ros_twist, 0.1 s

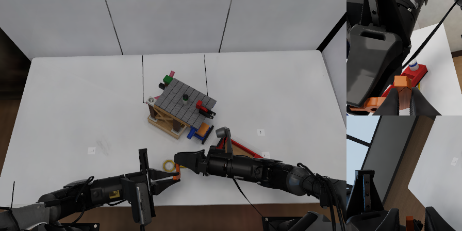R 186 -6 214, 24 95 -17, 38 -26 -89, 21. L 135 10 213, 19 -96 -21, -92 -10 -37, 9. Camera 1 4 861, 43 1 -90, -3 -100 -2

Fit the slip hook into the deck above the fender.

right_twist: {linear: {x: -0.015, y: -0.075, z: 0.014}, angular: {x: 0.01, y: 0.01, z: -0.03}}
right_gripper: {position: 0.022}
left_twist: {linear: {x: 0.000, y: 0.000, z: 0.000}, angular: {x: 0.00, y: 0.00, z: 0.00}}
left_gripper: {position: 0.000}
